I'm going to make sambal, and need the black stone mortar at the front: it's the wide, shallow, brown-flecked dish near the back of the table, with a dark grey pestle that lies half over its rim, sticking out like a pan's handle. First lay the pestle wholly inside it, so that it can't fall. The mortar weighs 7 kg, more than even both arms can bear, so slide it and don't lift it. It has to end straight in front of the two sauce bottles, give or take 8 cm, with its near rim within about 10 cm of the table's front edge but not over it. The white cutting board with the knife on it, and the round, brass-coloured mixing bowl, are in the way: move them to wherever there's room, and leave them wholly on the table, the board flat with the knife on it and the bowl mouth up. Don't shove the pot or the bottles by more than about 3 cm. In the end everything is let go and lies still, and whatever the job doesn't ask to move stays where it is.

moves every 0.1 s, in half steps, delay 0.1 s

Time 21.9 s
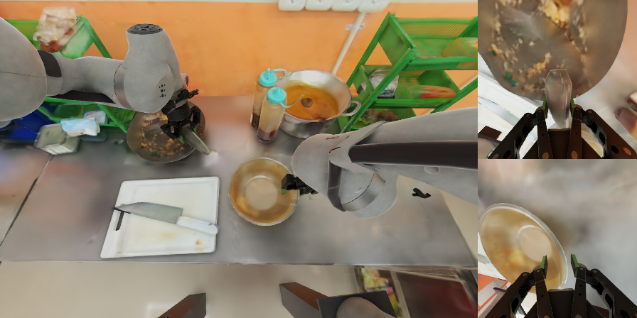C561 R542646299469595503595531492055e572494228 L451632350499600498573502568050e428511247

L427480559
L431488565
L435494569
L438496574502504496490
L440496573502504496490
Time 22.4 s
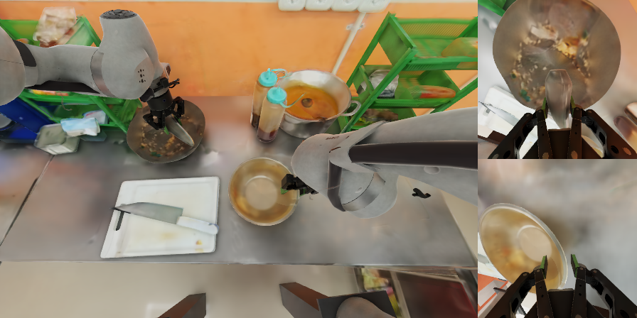C561 R542646299469595503595531492055e572494228 L438630357498600498573502568050e425514250

L456494560504504495490
L463500554504504495490
L468502547504504495490
L473502539
L481506531
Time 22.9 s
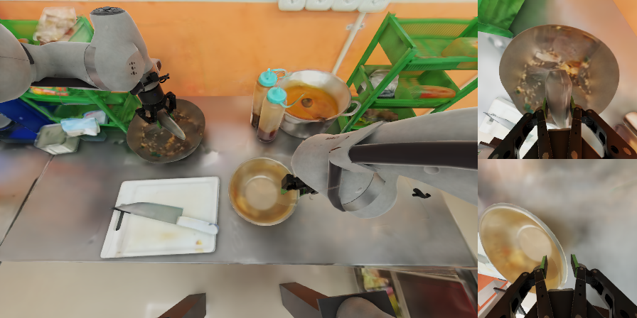C561 R542647299469595503595531492055e572494228 L430632365499600498573502568050e422519255

L489510526
L494512519
L497504518
L497504518505504498490
L496502520505504498490
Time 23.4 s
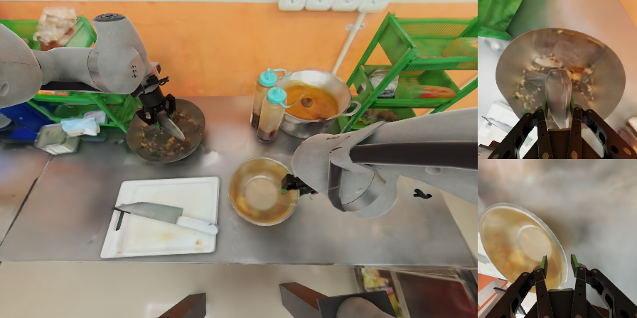C561 R542646299469595503595531492055e572494228 L428636366500600497573502568050e422522257

L496504520505504498490
L496506520507504499490
L495504522507504499490
L495498522507504499490
L495494522507504499490
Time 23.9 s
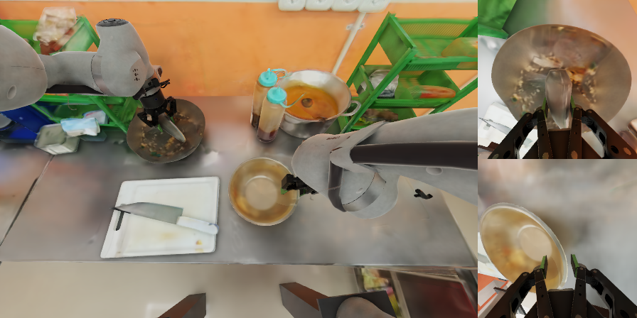C561 R542646299469595503595531493055e572494228 L428638365500600496573503568050e421523258

L495494522507504499490
L495494522507504499490
L495494522507504499490
L496494520507504499490
L497496514
L499498508
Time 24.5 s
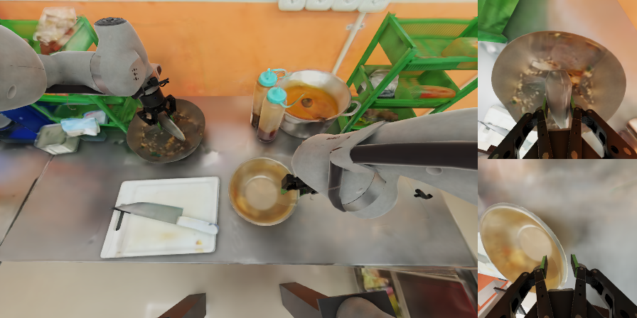C561 R542646299469595503595531492055e572494228 L428638368500600499574501567050e421524258

hold
hold
hold
hold
R509498499498498499460 L503502499500500500529
R519496497498500499460 L503502499500500500529
